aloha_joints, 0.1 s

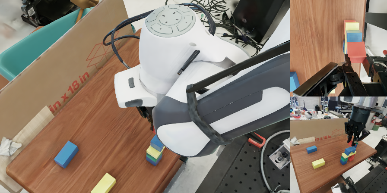R joints 9 8 -3 -143 1 151 -87, 467 55 148, 0 1 -100, -100 -5 0, 28. Camera 291 331 836, 32 -40 -86, -78 -62 0
[0.165, 0.148, -0.051, -2.496, 0.019, 2.644, -1.519, 0.32]

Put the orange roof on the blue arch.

[0.168, 0.137, -0.054, -2.511, 0.006, 2.653, -1.514, 0.00]
